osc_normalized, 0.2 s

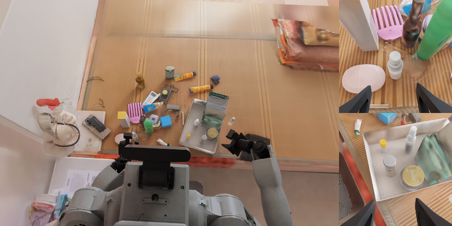R 359 -319 198, 36 60 -71, 86 -50 1, 49. L 352 190 124, 74 -1 -67, -2 -100 -1, 55. Camera 21 -38 1378, 38 2 -93, 5 -100 0

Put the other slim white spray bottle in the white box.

[0.000, 0.000, 0.000, 0.000, 0.000, 0.000, -0.11, -0.009, -0.012, 0.003, 0.000, 0.000, 0.000, -0.26]
